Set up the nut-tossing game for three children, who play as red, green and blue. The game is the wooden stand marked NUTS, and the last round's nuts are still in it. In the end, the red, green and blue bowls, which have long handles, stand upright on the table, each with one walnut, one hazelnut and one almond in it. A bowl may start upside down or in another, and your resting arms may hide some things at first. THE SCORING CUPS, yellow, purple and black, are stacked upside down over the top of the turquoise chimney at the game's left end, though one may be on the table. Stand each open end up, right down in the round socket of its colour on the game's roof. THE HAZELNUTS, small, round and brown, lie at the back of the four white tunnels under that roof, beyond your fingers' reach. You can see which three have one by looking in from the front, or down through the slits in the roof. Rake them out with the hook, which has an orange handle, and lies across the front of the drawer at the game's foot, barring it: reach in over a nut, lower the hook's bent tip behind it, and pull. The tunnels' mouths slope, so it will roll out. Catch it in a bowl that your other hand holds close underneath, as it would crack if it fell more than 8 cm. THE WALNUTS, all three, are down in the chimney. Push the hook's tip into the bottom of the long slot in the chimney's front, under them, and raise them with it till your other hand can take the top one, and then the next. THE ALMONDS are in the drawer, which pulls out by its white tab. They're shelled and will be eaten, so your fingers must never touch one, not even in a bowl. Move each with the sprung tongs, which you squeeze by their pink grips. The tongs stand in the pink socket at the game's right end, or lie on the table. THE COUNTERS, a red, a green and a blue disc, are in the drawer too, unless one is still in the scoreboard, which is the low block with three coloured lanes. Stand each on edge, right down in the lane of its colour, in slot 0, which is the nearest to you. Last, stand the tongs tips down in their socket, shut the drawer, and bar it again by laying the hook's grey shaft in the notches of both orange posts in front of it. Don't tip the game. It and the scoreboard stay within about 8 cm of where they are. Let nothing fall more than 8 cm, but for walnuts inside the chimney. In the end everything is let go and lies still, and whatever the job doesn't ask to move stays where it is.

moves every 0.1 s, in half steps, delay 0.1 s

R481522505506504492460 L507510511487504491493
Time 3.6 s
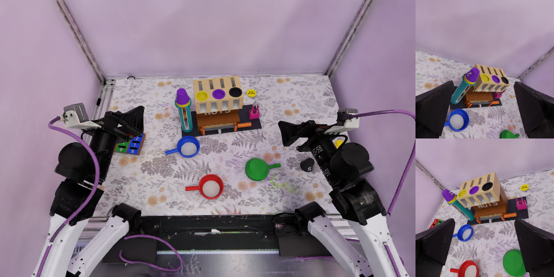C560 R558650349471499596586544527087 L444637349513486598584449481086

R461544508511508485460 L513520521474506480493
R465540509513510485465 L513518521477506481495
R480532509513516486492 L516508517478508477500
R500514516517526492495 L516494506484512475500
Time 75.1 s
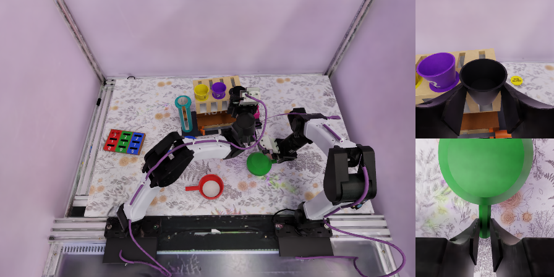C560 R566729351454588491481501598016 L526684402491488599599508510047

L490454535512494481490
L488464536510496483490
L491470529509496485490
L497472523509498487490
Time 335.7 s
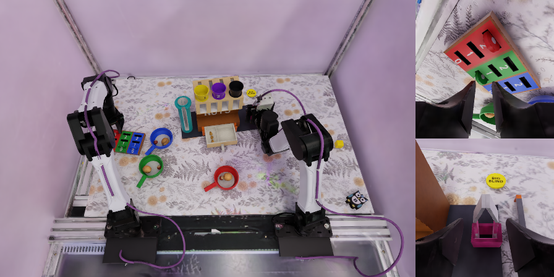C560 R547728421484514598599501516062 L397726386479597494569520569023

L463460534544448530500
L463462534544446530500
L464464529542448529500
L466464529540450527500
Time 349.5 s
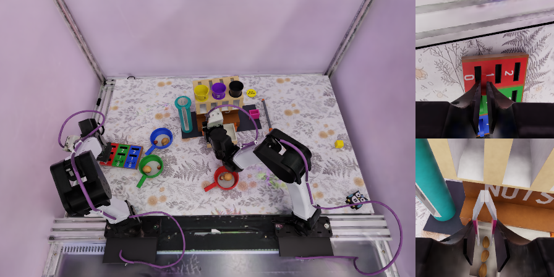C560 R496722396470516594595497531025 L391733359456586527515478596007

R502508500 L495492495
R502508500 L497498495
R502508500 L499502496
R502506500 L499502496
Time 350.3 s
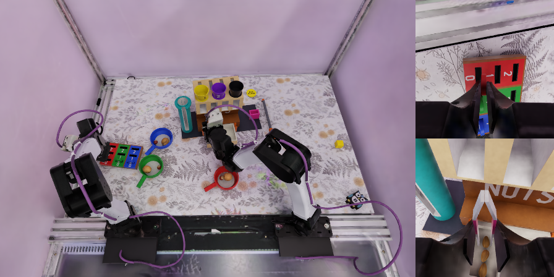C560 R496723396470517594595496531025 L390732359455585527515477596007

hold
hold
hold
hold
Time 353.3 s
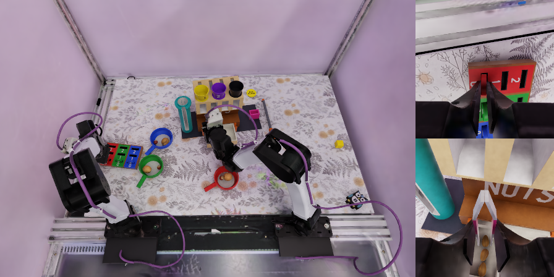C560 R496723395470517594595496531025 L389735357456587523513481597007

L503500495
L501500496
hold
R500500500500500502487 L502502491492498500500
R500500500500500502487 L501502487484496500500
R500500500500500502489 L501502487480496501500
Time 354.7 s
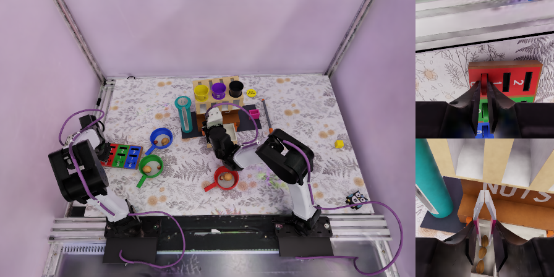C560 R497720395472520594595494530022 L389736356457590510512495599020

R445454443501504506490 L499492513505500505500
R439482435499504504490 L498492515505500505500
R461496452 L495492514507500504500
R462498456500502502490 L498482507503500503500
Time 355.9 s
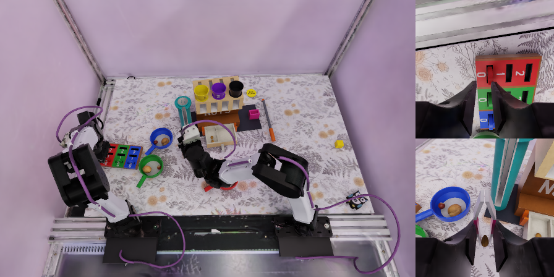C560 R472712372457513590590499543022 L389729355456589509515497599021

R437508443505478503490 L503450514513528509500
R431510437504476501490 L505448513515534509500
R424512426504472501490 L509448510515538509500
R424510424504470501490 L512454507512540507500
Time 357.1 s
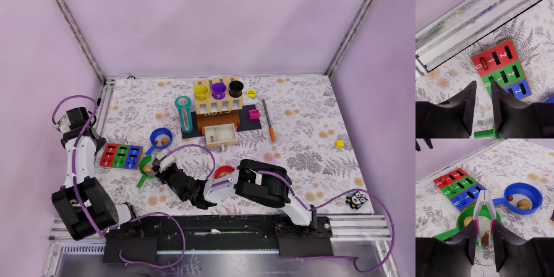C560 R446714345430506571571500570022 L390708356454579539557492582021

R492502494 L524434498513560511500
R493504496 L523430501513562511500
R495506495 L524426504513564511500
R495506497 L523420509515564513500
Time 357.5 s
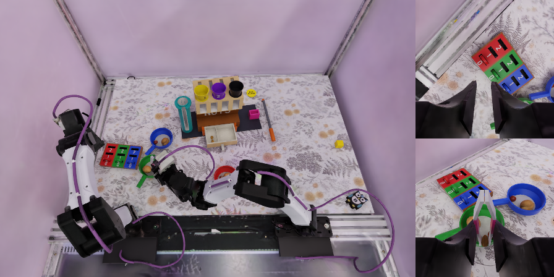C560 R445714345429506570571500571022 L392699353460576552575495566021

R495506497 L522416513518562514500
R498504499 L520434514517550510500
L520440514515548509500
L520448514514546507500
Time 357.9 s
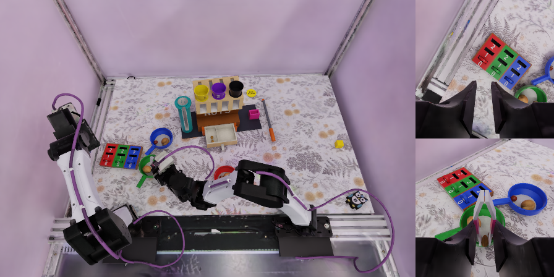C560 R445715345429506570570500571022 L393691353468572562587497549021

L520446514516546506500
L518452516516538506500
L518454516518536506500
L516456517518532506500
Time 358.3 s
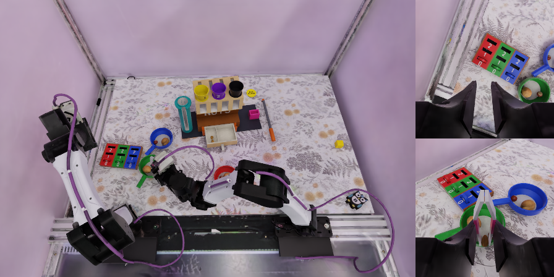C560 R445715345429506570570500571022 L394687353475570567593499536021

L514454515518530506500
L513450518518528506500
L513450518518528506500
L513452518517526504500
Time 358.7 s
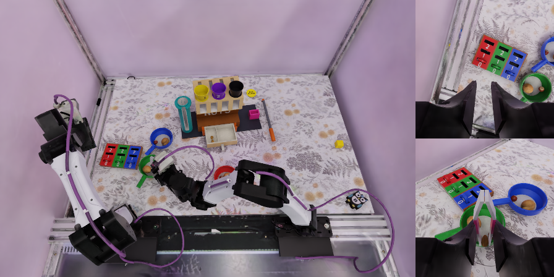C560 R445715345429506570570500571022 L394684353479569570596501527021

L512462516517522502500
L512470516515518501500
L510474516515514501500
L510474516515512501500
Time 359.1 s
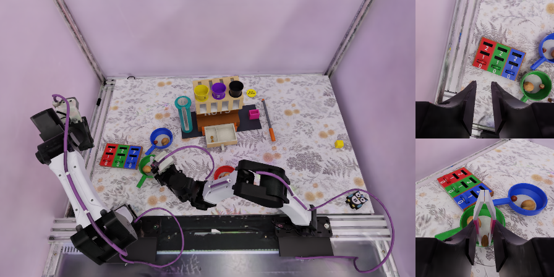C560 R445715345429506570570500571022 L394682353482568571597502523021

L509474518515512501500
L509474518515512501500
L506474517515510501500
L504476516513508501500
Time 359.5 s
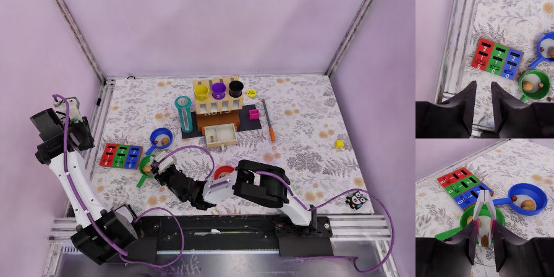C560 R445715345429506570570500571022 L395681353484567573598501520021

L501482512511504502500
L500488510507502502500
L499496506
hold
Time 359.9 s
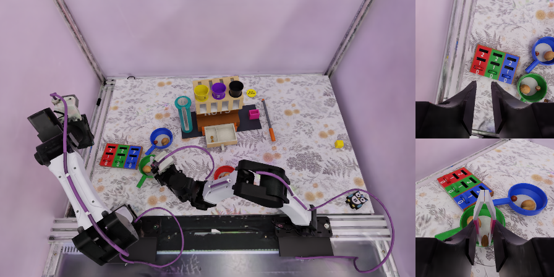C560 R445715345429506570570500571022 L396679355485563577598501518021

hold
L500504500
L501506498
L501506498
L500506498
L500506498
L500506498
L500506498
R486506518501498498490 L500506498
R470512536501494494490 L497506497
R459510559501496498490 L499506496
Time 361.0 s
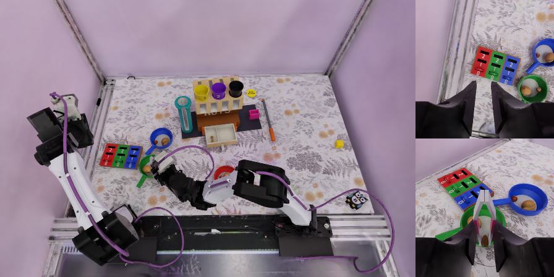C560 R444714345428505569569500572022 L395678355485562577598501518021

R460518574 L500504498
R483528566501502494490 L501504498
R495542547499504494490 L501504498
R500546527499504496490 L501504498
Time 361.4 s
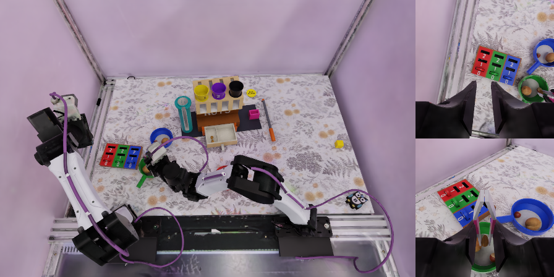C560 R438713354428503569569501572022 L395678355484562577598501519021

R499554515 L502504500
R499554513 L502504500
R501540512 L501504498
R501530512 L500504498
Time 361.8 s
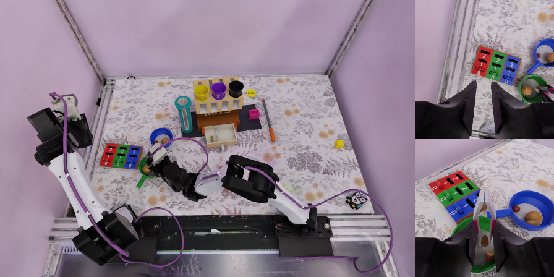C560 R438721354428506569569499572022 L395678355484562577598501519021

R501522512 L501504498
R501520512 L502504500
R503522512 L502504500
R503524512500502500490 L502504500
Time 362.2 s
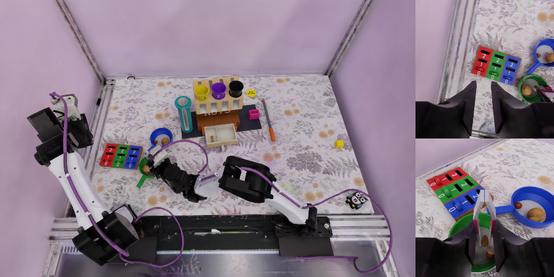C560 R438723354428505569569500572022 L395678355484562577598501519021

R503524512 L502504500
R503524512500502498490 L502504500
R503520512
R503514512
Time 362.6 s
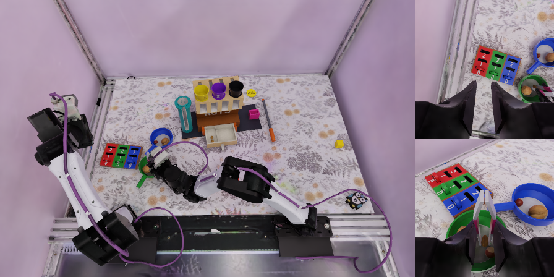C560 R438726354428506569569499572022 L395679355484563576598501519021

R503510512
R503510512
R503508512
R502506508
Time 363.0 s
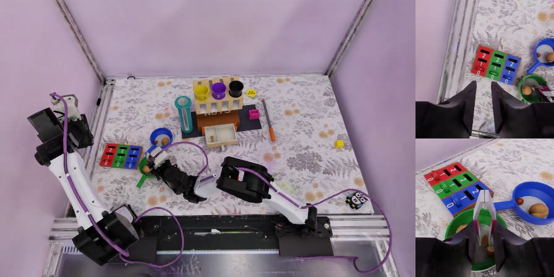C560 R438727354428506569569499572022 L395679355484563576598501519021

R501502506
R501500506
R501500506
R501500504
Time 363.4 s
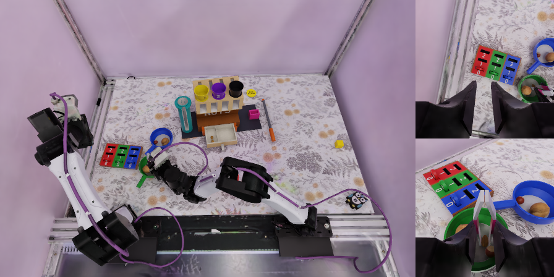C560 R438727355428506569569499572022 L395679355485563576598501519021

hold
hold
hold
hold
R500500498500500500514
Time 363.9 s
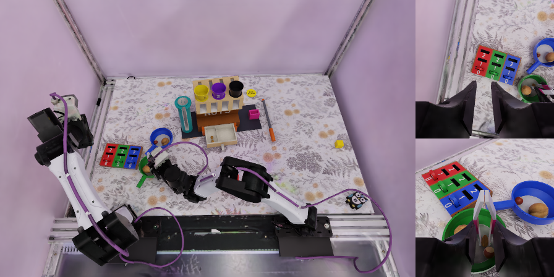C560 R438727355428506569570499572022 L395679355485563576598501519021

hold
hold
R500500498500500500489
R500502498500500500488
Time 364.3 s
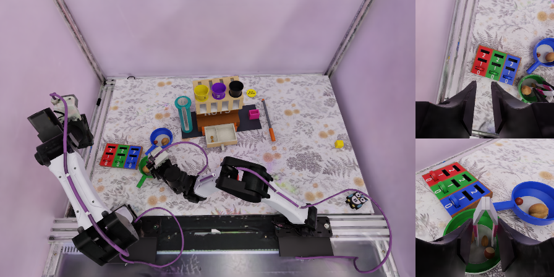C560 R438727355428506569570500572033 L395679355485563576598501519021

R501502498500500498491
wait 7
R502498501
R504492501499500494500
R504478499499500494500
R505464497498500492500
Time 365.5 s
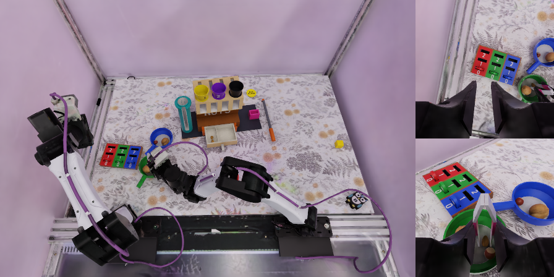C560 R438727355428506569569500572025 L395679355485563576598501519021

R505442497498500492500
R506420499499500494500
R505390505501502504500
R504368507503506512500
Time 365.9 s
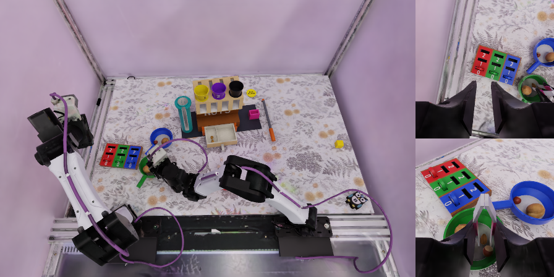C560 R439723355428511569569497572025 L395679355485563576598501519021

R529388520505516513500
R556418534505526513500
R579446545505534511500
R599474550502540508500
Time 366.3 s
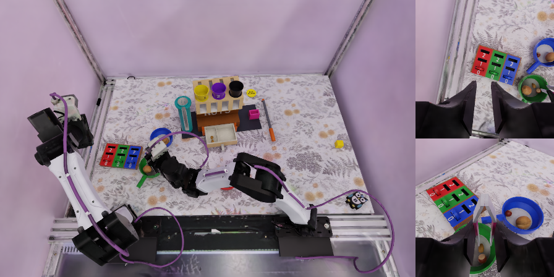C560 R442712357433507574574498567025 L395679355485563576598501519021

R606482554502542508500
R604474553502542510500
R601464549505542513500
R601460549506542515500
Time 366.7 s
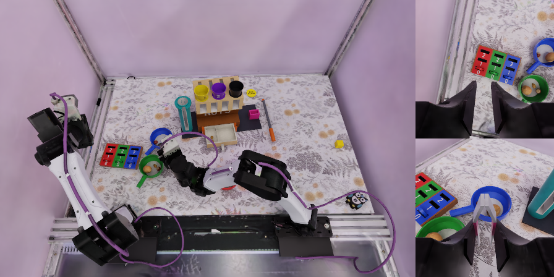C560 R455716364446509583583495555025 L395679355485563576598501519021

R600462548506540515500
R602466547505542513500
R604468547505542513500
R604470547505544513500
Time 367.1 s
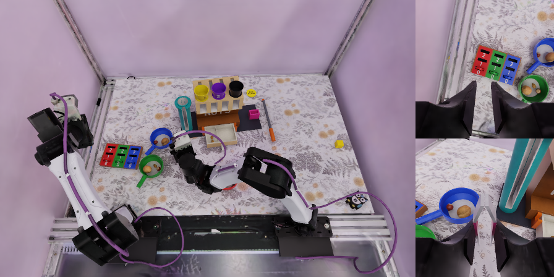C560 R467715372461507592592495539025 L395679355485563576598501519021

R606472544505544513500
R606472546506544515500
R607474544506544515500
R603474541506540515500
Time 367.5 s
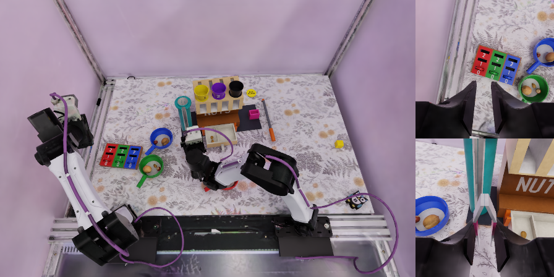C560 R483715380482505598598495518025 L395679355485563576598501519021

R592476533505536513500
R578476526505530513500
R564478519505526513500
R555480515505522511500
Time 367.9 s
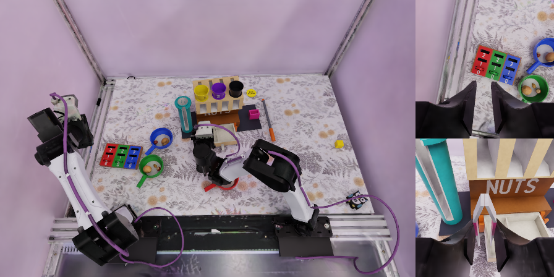C560 R494714386497503600600496503025 L395679355485563576598501519021

R546480509503518512500
R533488508502512510500
R524496506502508508500
R518500506501506506500
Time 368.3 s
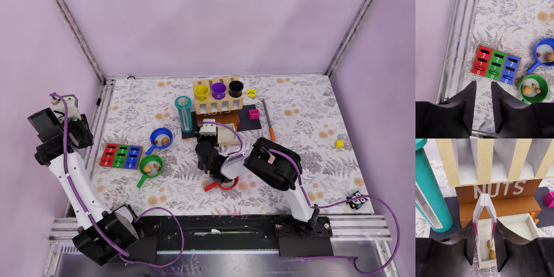C560 R497714388502502600600497498025 L395679355485563576598501519021

R516506506501504506500
R514512507501504504500
R512516507
R512518505
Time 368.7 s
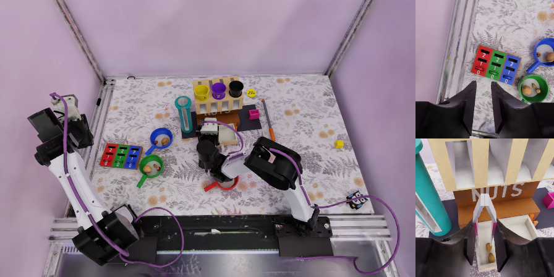C560 R498713389503501600600499497025 L395679355485563576598501519021

R509518504
R509514502
R506510501
R506510501
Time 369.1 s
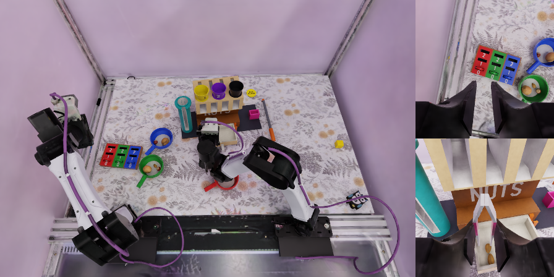C560 R498714390504501600600499496025 L395679355485563576598501519021

R506512501
R506512501
R506510499
R506508499
R503506497
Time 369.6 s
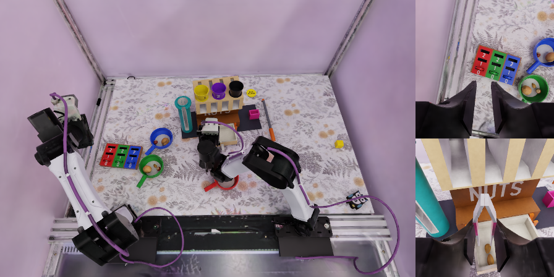C560 R499715390504501600600499496025 L395679355485563576598501519021

R503504497
hold
hold
hold
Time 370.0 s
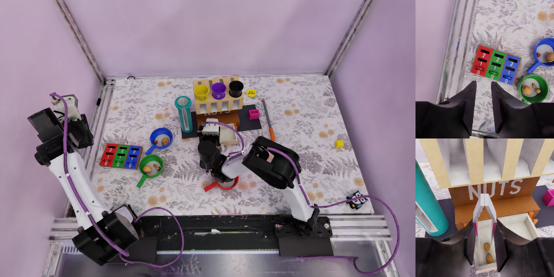C560 R499715390504502600600500496025 L395679355485563576598501519021

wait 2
R502510500498500499500
R504518499497500497500
R504520499
R504526501496500493500
R500526502497500495500
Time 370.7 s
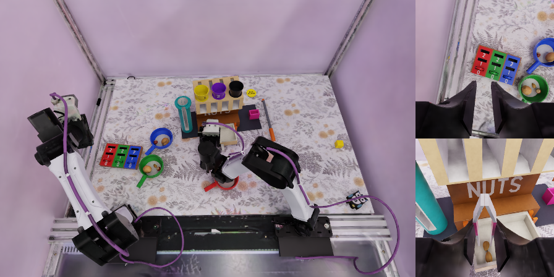C560 R500717389504503600600499496025 L395679355485563576598501519021

R499524502497500495500
R499516502
R497514503
R497514503497500497500
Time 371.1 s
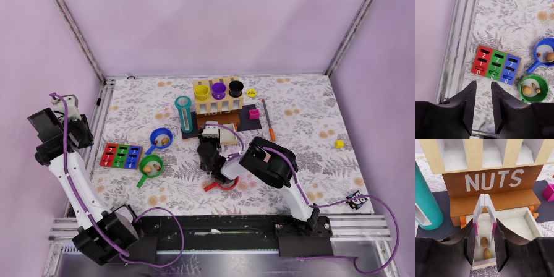C560 R500721389504504600600496496025 L395679355485563576598501519021

R495514503
R495510503
R495504505
R495502505
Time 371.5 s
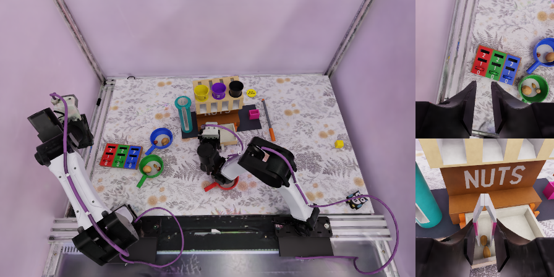C560 R500722389504505600600496496025 L395679355485563576598501519021

R495502505
R495502505
R495502505
R495502503
R496502501
R496502499
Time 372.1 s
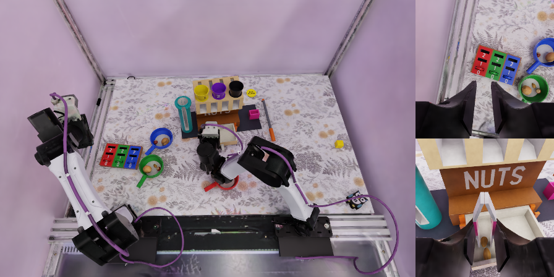C560 R500722390505505600600495495025 L395679355485563576598501519021

R496502499
hold
hold
hold
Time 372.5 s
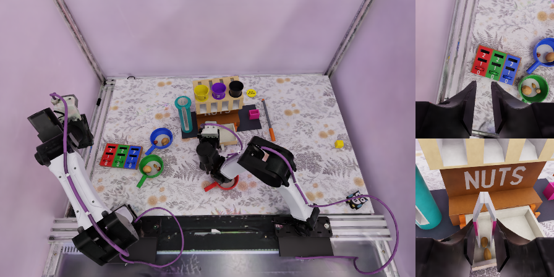C560 R500722390505505600600495495025 L395679355485563576598501519021

hold
R500502500500500500487
R500500500500500500487
R502500500500500500489
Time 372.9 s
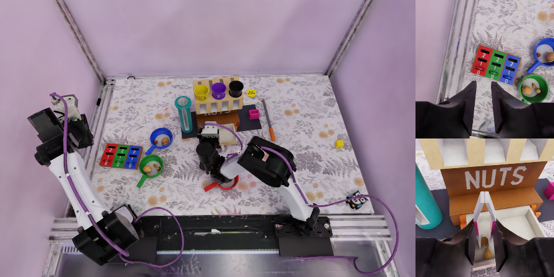C560 R500722390505505600600495495023 L395679355485563576598501519021

R502500500500500500490
R502500500500500500490
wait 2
R500484498499498494490
R499466496496496491490
R486442493496488493490
R473418492497480495490
R448406488500468502490
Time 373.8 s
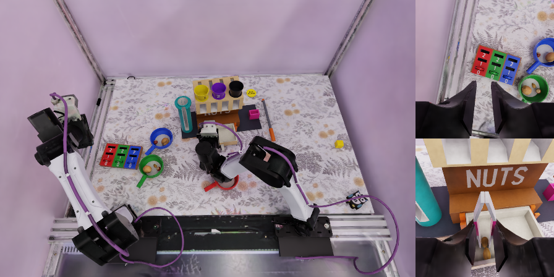C560 R499721390502508600599490499023 L395679355485563576598501519021

R426400485504458509490
R431418488507462511490
R419430481506458509490
R407432475506454509490
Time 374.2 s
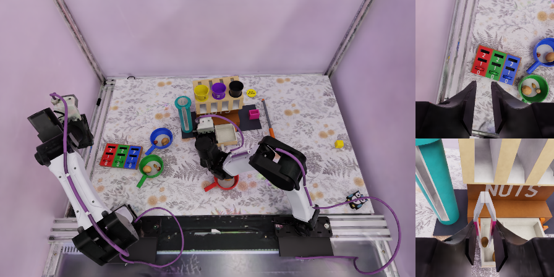C560 R491715388486510598598492515022 L395679355485563576598501519021

R420432476507462511490
R409426475510460514490
R405428474510458516490
R419430479510464514490
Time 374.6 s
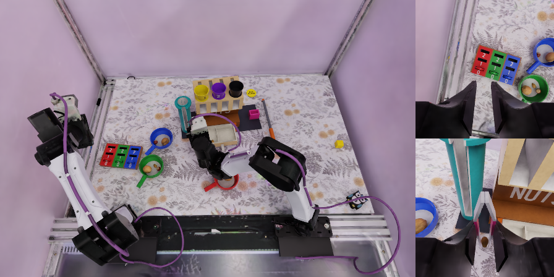C560 R480714385468511594594494533022 L395679355485563576598501519021

R410440477510460514490
R407458473509458512490
R424466477509466510490
R422478476510464508490
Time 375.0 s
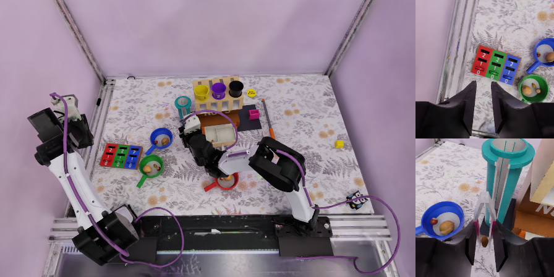C560 R469711383452509587588498548022 L395679355485563576598501519021

R428482474510466508490
R424474477511466512490
R436464481512472514490
R445460485512474514490
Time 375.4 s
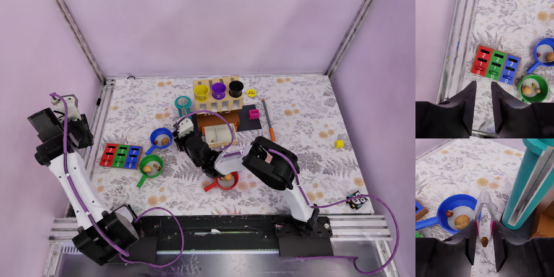C560 R462716380441512580580498560022 L395679355485563576598501519021

R453458487512478514490
R456460490514482513490
R464462494514484513490
R466464496514486513490
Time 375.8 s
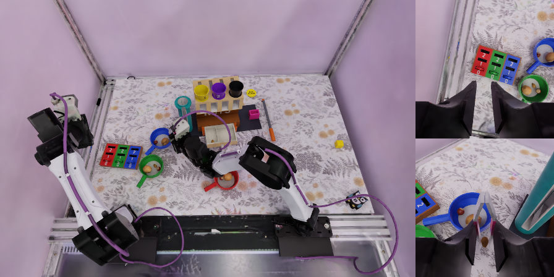C560 R458718378434512574575499566022 L395679355485563576598501519021

R468460497512488514490
R469456501512490516490
R472452503514490515490
R476450504514492515490
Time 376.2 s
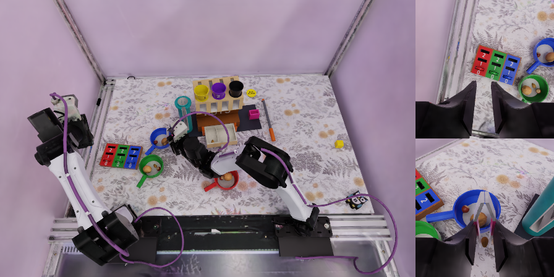C560 R456721377431513572572499569022 L395679355485563576598501519021

R483450504514496515490
R485446506514498515490
R485444508514498515490
R487444507514498515490
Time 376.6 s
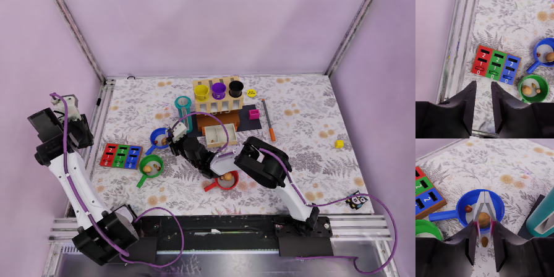C560 R455721377430513570571500571022 L395679355485563576598501519021

R487444507514498513490
R489448507512500514490
R493460504509500510490
R497472503506500507490
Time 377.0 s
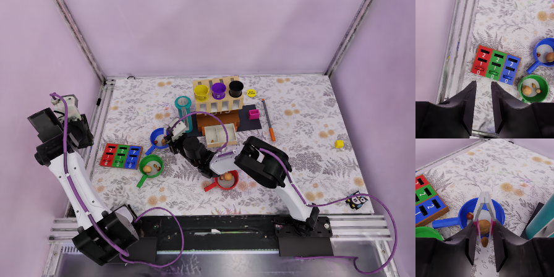C560 R453716377429506570570500571022 L395679355485563576598501519021

R500486502
R500492500
R500494500
hold
